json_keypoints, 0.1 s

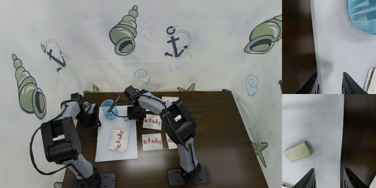R 314 26 33, 2 22 -98, 1 -98 -22, 34. L 288 237 38, 4 -32 -95, -1 -95 32, 28. Camera -110 -8 910, 56 -1 -83, -5 -100 -2
{"right": {"points": [312.1, 0.2, 150.1, 313.9, 52.5, 38.8, 314.3, -0.2, 27.1]}, "left": {"points": [282.7, 275.4, 152.2, 287.7, 214.4, 46.2, 288.2, 260.4, 30.8]}}

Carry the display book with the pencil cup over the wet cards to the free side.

{"right": {"points": [304.8, 2.2, 158.1, 308.7, 56.0, 47.6, 309.2, 3.6, 35.2]}, "left": {"points": [286.7, 278.4, 159.8, 293.9, 218.9, 53.0, 294.7, 265.0, 38.3]}}
